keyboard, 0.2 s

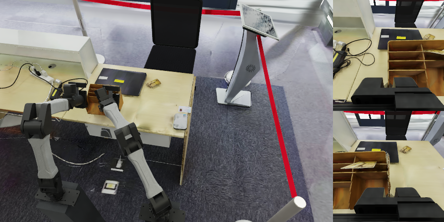R -297 987 901, 13 59 80, 99 -1 -16, 2. L -490 989 927, 12 61 79, 99 -1 -14, 2. Camera 1087, 0 75 66, 100 0 0

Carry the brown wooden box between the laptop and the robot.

R> a1 f10 x2 L> a2 f10 x2
